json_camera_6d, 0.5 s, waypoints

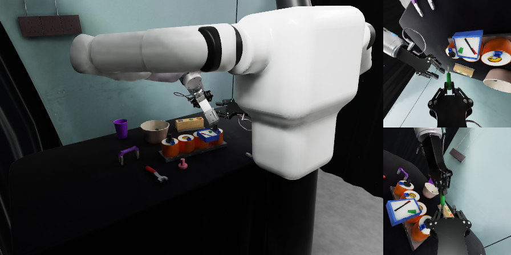R 111 -85 1118, -90 -11 42, 28 -89 36, 30. L 56 -95 1085, 26 29 92, -86 50 8, 15. Camera 525, -1 -92 -39
{"right": {"position": [0.111, -0.085, 1.118], "rotation": [-0.335, -0.445, -0.831, 0.283, -0.888, 0.361], "gripper": 0.030}, "left": {"position": [0.056, -0.095, 1.085], "rotation": [0.438, 0.814, -0.381, -0.862, 0.501, 0.081], "gripper": 0.015}}

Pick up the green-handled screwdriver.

{"right": {"position": [0.168, -0.098, 1.146], "rotation": [-0.347, -0.439, -0.829, 0.282, -0.892, 0.355], "gripper": 0.031}, "left": {"position": [0.053, -0.100, 1.082], "rotation": [0.290, 0.841, -0.457, -0.923, 0.372, 0.098], "gripper": 0.000}}
